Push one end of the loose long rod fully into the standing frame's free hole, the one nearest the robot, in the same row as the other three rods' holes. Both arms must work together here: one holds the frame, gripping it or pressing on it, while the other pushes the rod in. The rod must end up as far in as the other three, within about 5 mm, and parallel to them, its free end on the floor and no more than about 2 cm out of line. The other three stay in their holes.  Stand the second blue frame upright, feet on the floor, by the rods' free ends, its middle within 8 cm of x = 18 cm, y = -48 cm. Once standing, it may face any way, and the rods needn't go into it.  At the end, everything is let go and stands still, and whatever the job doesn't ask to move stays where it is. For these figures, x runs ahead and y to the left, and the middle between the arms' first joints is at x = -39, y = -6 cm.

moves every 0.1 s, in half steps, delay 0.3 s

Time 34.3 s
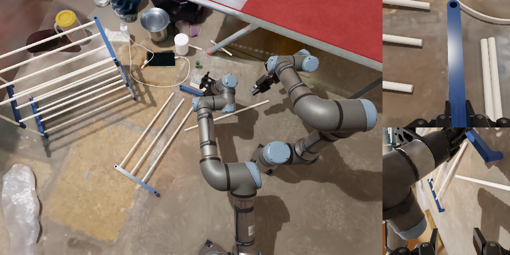C573 R581793391420538453542591501046 L517839408461590517540500592021

L501450502
L501446502
L501444502
L500444500
L500444500
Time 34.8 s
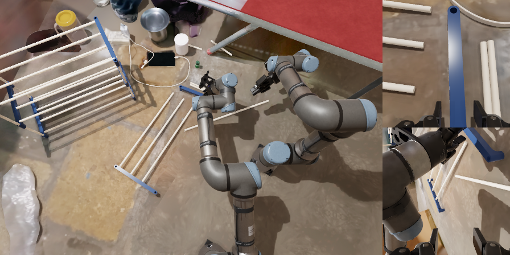C573 R581793391420538453542591501046 L517835408461591517540501592042

L500454500
L501466502
L501476502
L501484502
L501488502
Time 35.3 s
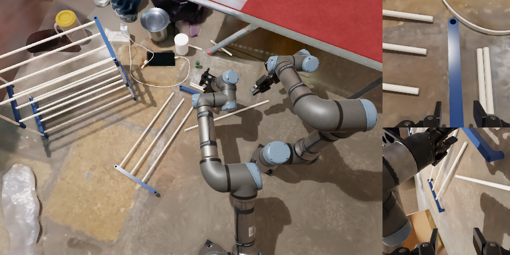C573 R581793391420538453542591501046 L517828408461591517540501592042

L500490500
L500492500
L502496499
hold
hold
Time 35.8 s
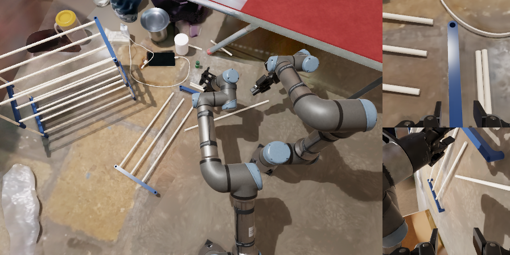C573 R581793391420538453542591501046 L517826408461590517540500592042

L502504499
hold
hold
hold
L496502498500498500500
